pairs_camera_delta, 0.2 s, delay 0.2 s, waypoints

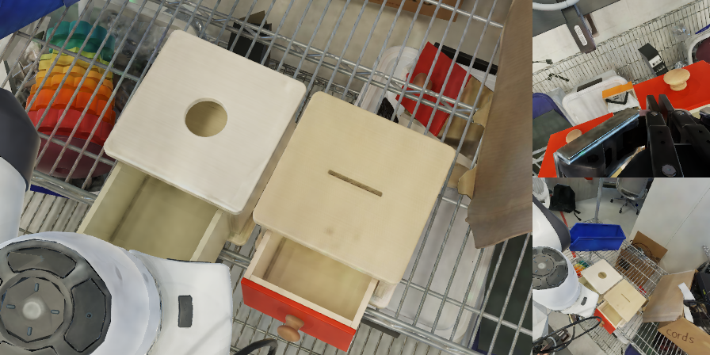R -106 119 771, 2 16 99, -70 -70 13, 7. Camera 888, 0 -36 -93

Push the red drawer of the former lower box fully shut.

position x=-28 y=+4 z=-3 rotation rx=+2.3 ry=-3.4 rz=-7.1 grip=-1
